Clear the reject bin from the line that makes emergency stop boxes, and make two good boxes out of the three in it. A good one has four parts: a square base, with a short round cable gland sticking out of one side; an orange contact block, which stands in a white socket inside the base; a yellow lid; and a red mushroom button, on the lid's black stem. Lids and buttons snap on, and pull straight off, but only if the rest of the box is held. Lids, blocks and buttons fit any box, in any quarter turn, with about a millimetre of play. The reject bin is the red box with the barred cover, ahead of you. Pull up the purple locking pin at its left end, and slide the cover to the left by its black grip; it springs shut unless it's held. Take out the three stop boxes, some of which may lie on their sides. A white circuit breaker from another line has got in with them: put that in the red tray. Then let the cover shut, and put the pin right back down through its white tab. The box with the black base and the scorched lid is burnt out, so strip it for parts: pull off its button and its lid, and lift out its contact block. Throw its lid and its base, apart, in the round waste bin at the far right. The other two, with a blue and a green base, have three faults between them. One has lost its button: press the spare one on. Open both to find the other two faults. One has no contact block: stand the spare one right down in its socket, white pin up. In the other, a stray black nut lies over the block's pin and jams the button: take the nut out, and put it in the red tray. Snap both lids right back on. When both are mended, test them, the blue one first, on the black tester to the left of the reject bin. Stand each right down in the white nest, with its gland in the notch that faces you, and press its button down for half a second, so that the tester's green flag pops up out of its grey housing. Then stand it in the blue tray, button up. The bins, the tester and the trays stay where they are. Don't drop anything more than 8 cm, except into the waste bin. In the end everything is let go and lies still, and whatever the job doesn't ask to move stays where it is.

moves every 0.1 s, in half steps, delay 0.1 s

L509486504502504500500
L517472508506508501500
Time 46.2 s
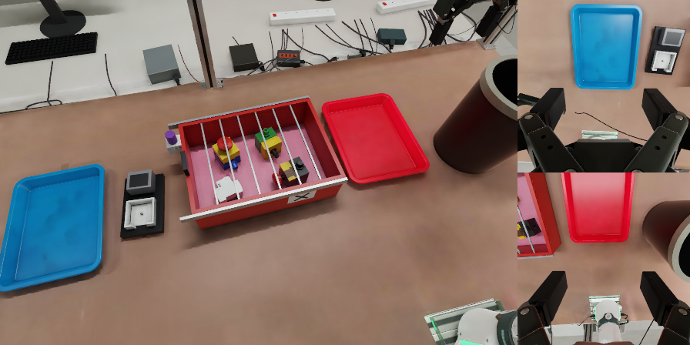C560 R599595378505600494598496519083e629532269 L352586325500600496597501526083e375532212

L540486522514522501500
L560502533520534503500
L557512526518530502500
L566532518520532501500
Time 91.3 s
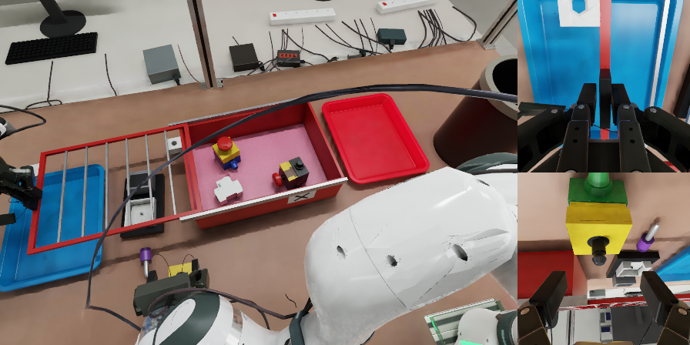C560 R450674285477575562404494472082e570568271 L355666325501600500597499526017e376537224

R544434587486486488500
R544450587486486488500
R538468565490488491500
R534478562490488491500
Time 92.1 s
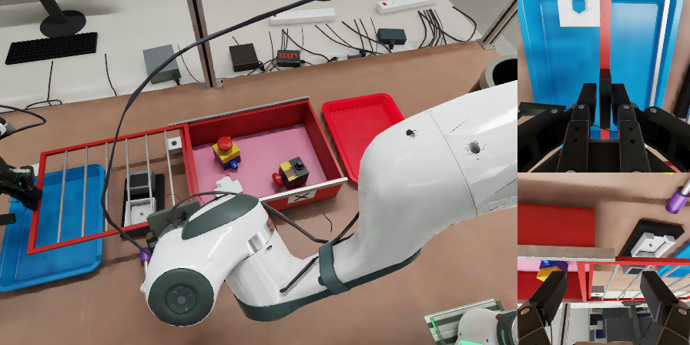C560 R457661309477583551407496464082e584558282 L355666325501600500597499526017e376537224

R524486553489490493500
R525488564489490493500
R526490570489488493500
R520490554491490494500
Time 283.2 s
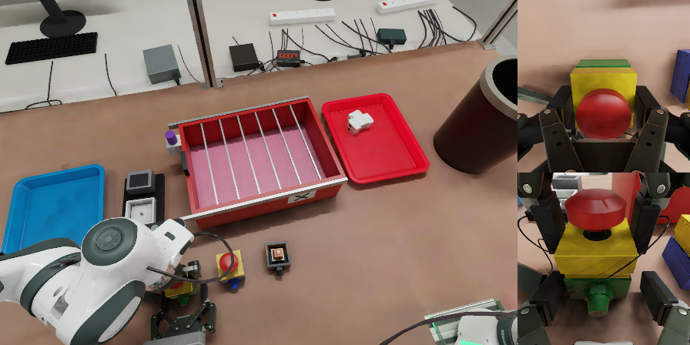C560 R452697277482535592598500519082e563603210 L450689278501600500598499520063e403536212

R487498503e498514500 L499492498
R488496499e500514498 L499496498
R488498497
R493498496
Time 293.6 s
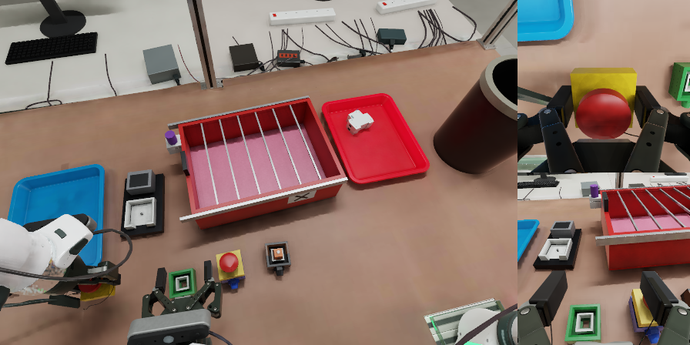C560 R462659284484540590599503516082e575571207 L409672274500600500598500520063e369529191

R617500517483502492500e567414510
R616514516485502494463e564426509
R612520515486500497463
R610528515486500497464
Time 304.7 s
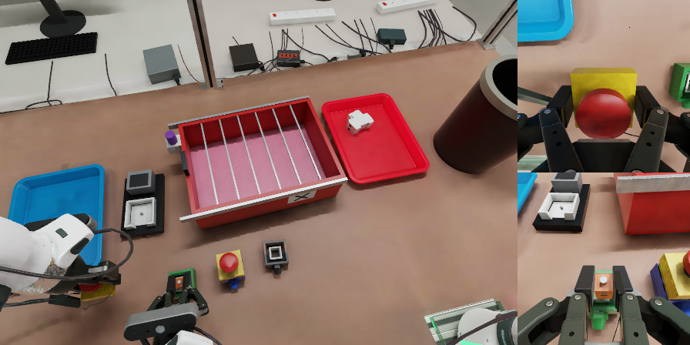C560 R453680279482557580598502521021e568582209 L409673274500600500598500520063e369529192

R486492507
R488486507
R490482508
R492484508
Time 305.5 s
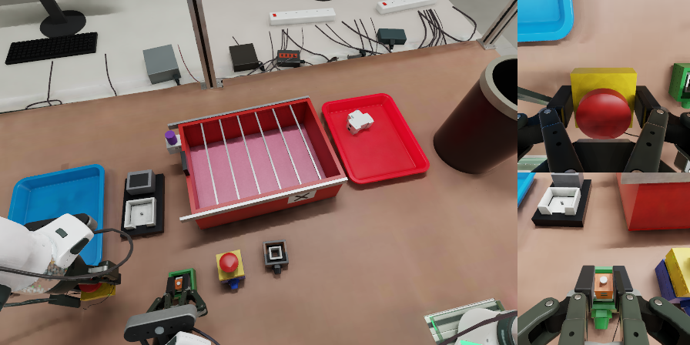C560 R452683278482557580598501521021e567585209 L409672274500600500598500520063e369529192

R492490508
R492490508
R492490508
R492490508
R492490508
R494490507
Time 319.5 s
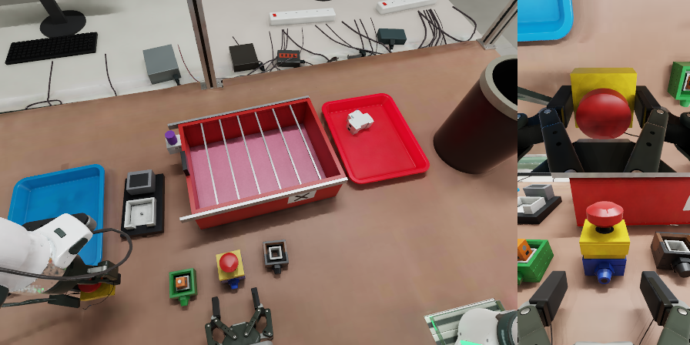C560 R485691273479533592598501522082e586590184 L410671274501600500598499519063e368529190

L562456507
L576466508
L584472510
L570482509496496501490
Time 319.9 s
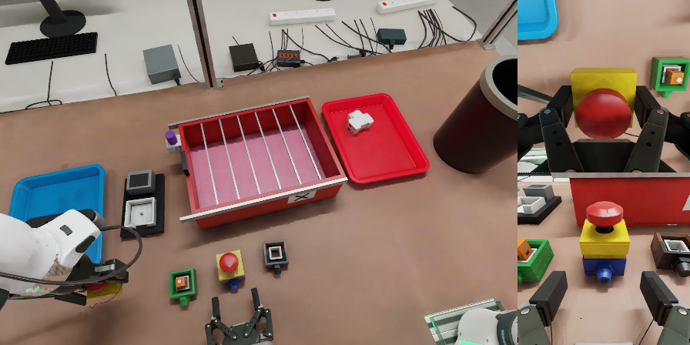C560 R485690273479533592598501522082e586590184 L418664274501600502598498518063e367529188

L578488511496496501490
L586494511493496502490
L599504514493496504490
L610514515493496504490
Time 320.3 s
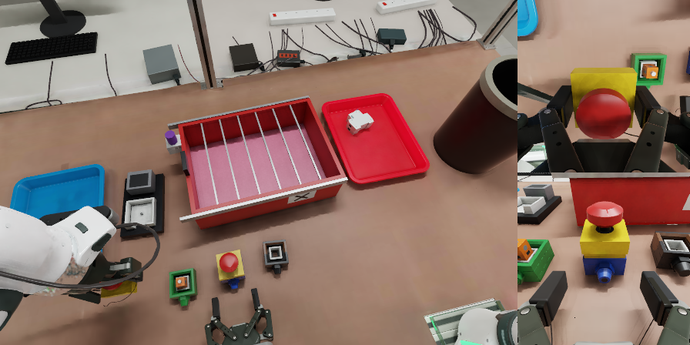C560 R485690273479533592598501522082e586590184 L428660275503600503598497517063e369529189

L611538517492496506490
L607560518492496506490
L586562519495496505490
L569578519495494505490
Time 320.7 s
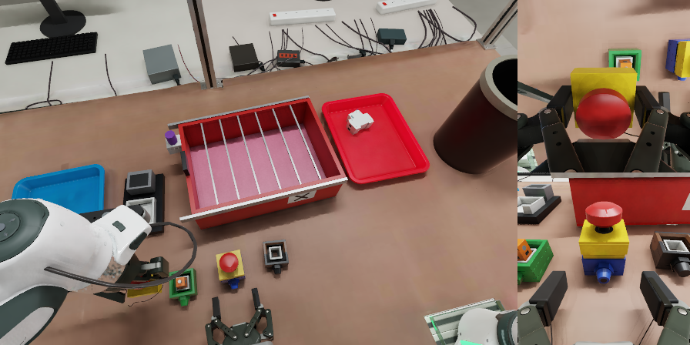C560 R485690273479533592598501522082e586590184 L441662275502600502599498517063e377529195

L554584515495494503490
L544576513496494501490
L538572511
L533564510
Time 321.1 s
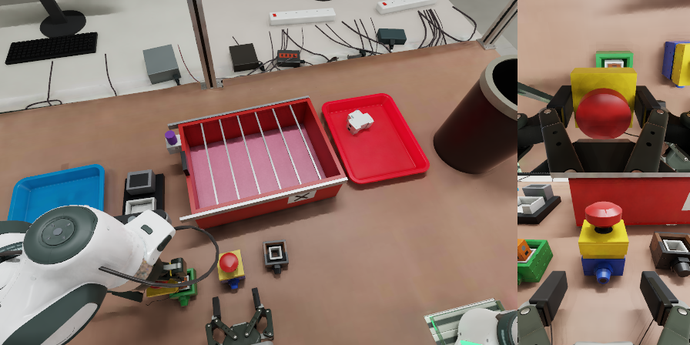C560 R485690273479533592598501522082e586590184 L446671276501600501598499518063e387530202

L531558510
L527548509
L525538508
L525528506
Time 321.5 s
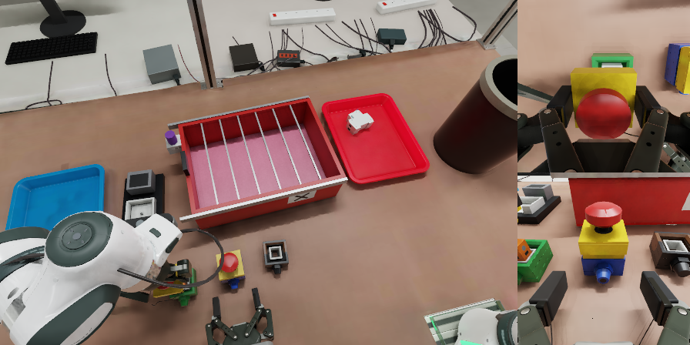C560 R485690273479533592598501522082e586590184 L447677276501600501598499519063e392531205

L523522506
L523520506
L523520506
L523520506
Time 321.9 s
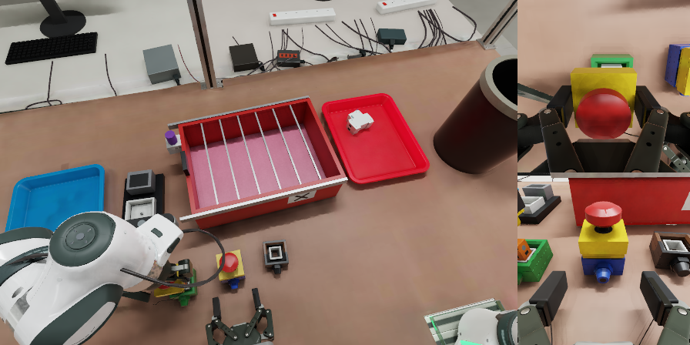C560 R485690273479533592598501522082e586590184 L447677277501600501598499519063e393532206

L519526505
L511528505
L505528503
L501526502
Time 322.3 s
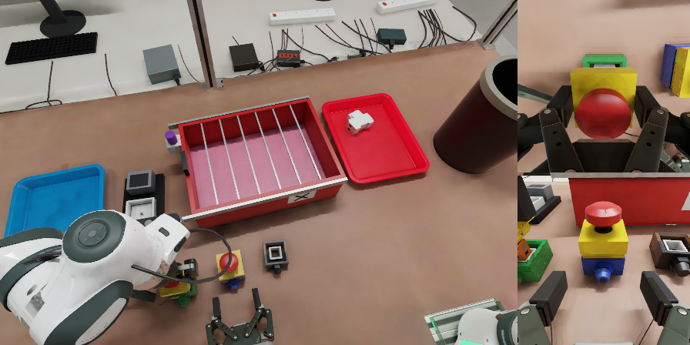C560 R485690273479533592598501522082e586590184 L450680277501600500598499519063e396533207

L500522500
L500518500
L500516500
L500512500
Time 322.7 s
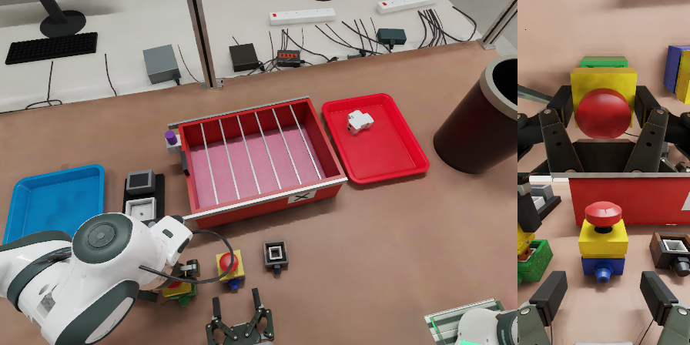C560 R485690273479533592598501522082e586590184 L450683277501600500598499519063e399534209

L500508500
hold
hold
hold
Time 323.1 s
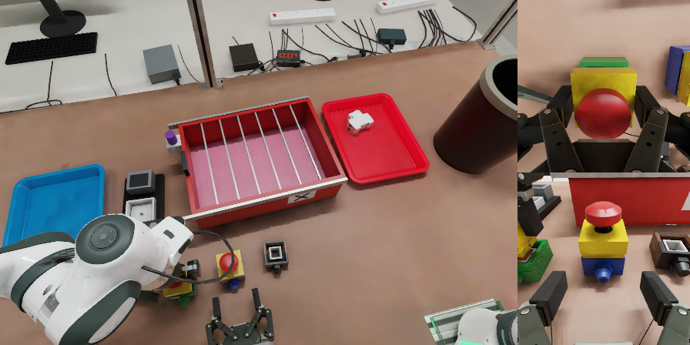C560 R485690273479533592598501522082e586590184 L450684277501600500598499519063e400534210

hold
L498502500
L498506500
L500510500
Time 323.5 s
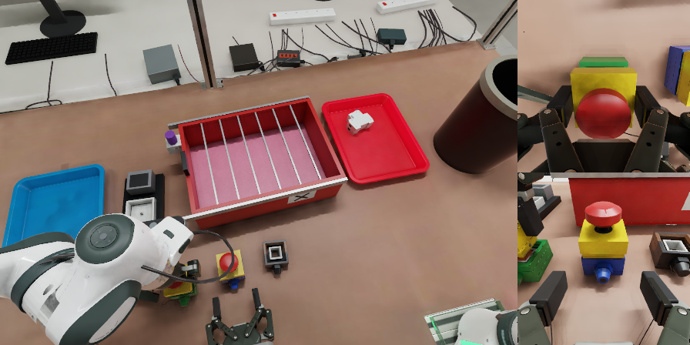C560 R485690273479533592598501522082e586590184 L450684277501600500598499519063e400534210

L500514498
L500514498
L500514498
L500508500
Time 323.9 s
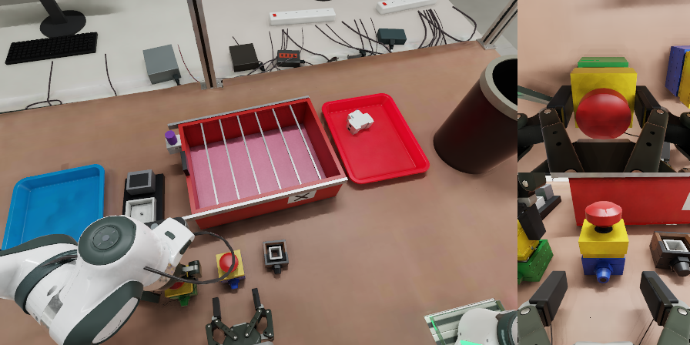C560 R485690273479534592598501522082e586590184 L450686277501600500598499519063e401535210

L500504500
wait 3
L500502500
L500506502
L500514502
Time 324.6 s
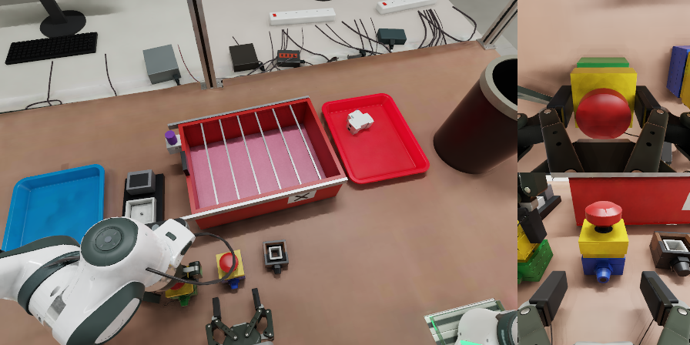C560 R485690273479534592598501522082e586590184 L451687277501600500598499519063e402535211

L500520502
L498526500
L498530500
L496530499
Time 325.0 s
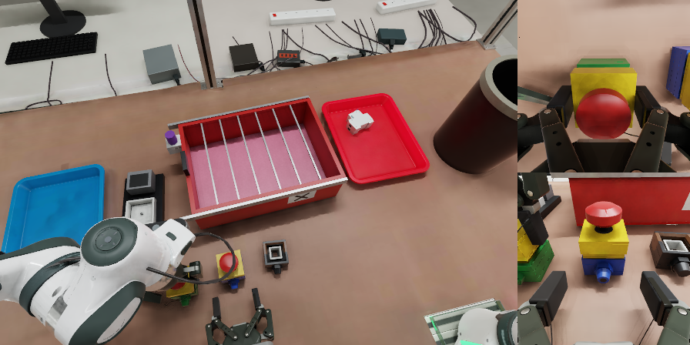C560 R485690273479534592598501522082e586590184 L451688277502600500598498519063e402535211

L496534499
L496530501
L494532501
L494536501
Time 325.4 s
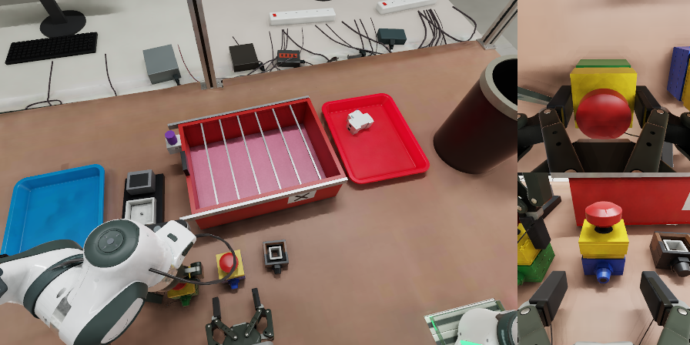C560 R485690273479534592598501522082e586590184 L451689277502600500598498519063e404536212

L494540501
L494540501
L494540501
L494540501
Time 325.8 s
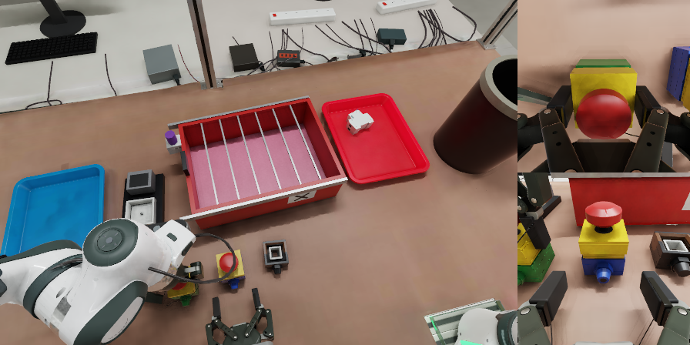C560 R485690273479534592598501522082e586590184 L451689277502600500598498519063e403536212

L494538501
L494538501
L494538501
L494538501
L494538501
L494538501
L494538501
L494530501
L494520501
L494510501
L494500501
L494500501501502504520
L494500501501502504520
L494500501501502504520
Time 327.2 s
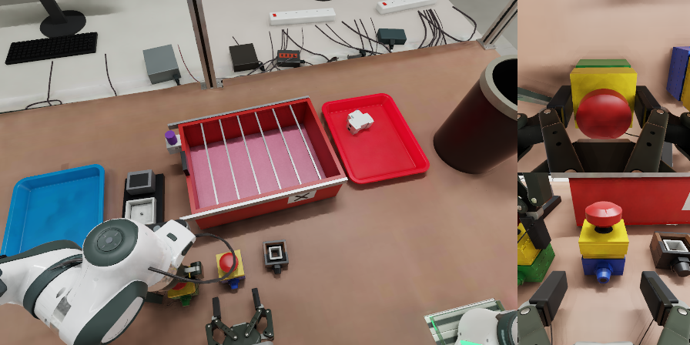C560 R485690273479534592598501522082e586590184 L451689277502600500598498519066e403536212

L494500501501502504514
L492502498
L492502498
L492502498
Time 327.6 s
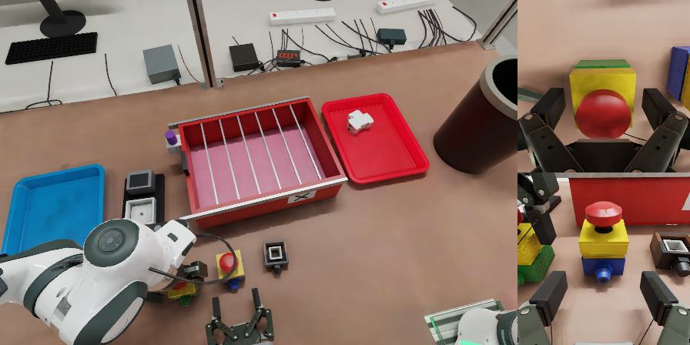C560 R485690273479534592598501522082e586590184 L451689278502600500598498518083e403536212

L495502497
L495500497
L497500497
hold
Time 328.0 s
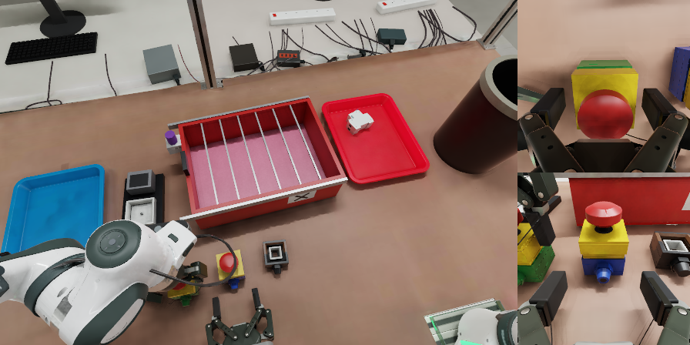C560 R485690273479534592598501522082e586590184 L451690277501600500598499518083e404536212

hold
L498478500
L498458500
L502428500
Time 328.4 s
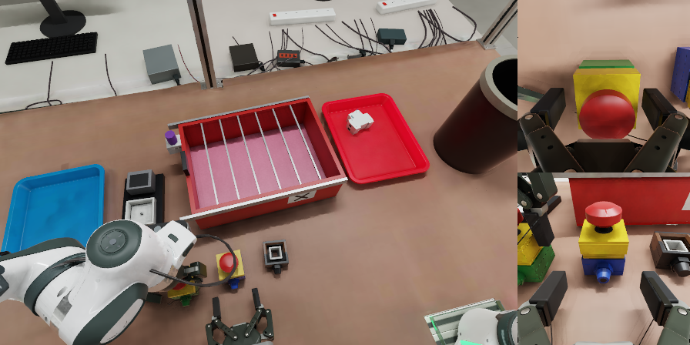C560 R485690273479534592598501522082e586590184 L450689277500600500598500518083e403536212

L506402499
L513386497
L516380496501498496500
L534388502
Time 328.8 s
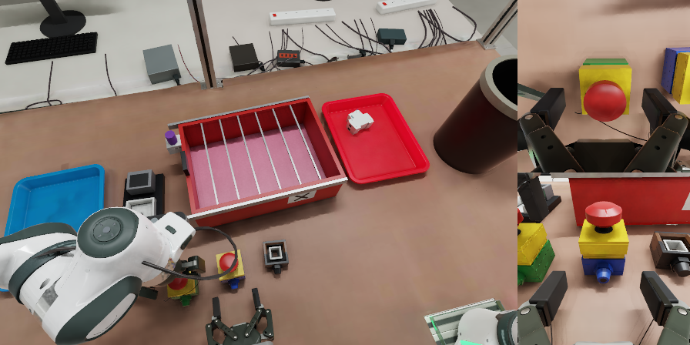C560 R485690273479534592598501522082e586590184 L451679279499600500598501519083e397533208

L553398509501496496500
L574432516
L589462522
L597496524
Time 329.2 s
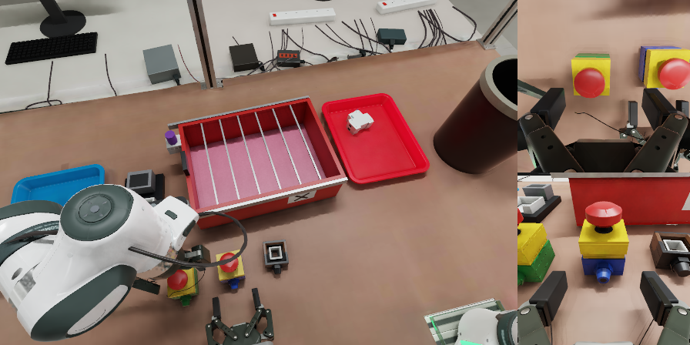C560 R485690273479534592598501522082e586590184 L457665280500600501598500521083e393531204

L601522527
L581532522496498499500
L576540519494496499500
L568538517495496497500
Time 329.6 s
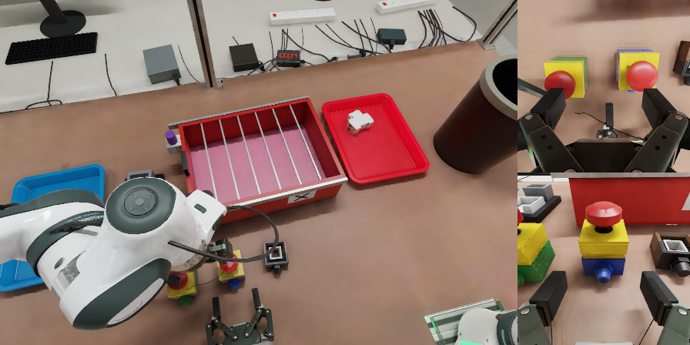C560 R485690273479534592598501522082e586590184 L468665284499600502598501520083e400534208

L567532514495498497500
L563526511497498495500
L554518507497498495500
L545518503498498493500
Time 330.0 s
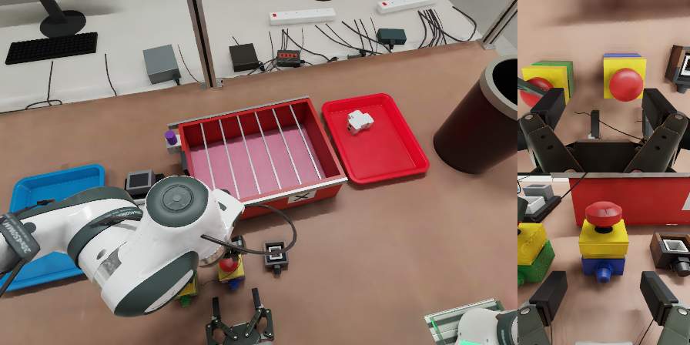C560 R485690273479534592598501522082e586590184 L474670286498600502598502521083e407537212

L537516501496498493500
L533518500496498493500
L533518502498498493500
L534520502498498493500
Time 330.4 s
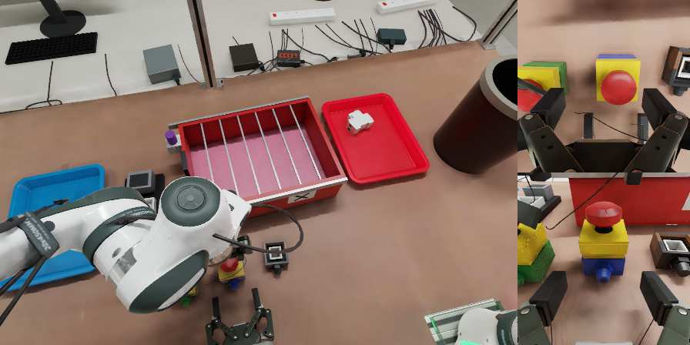C560 R485690273479534592598501522082e586590184 L476673287497600501598503521083e410539213

L535520500498498491500
L535518500498498491500
L531514499498498491500
L529508499498498491500
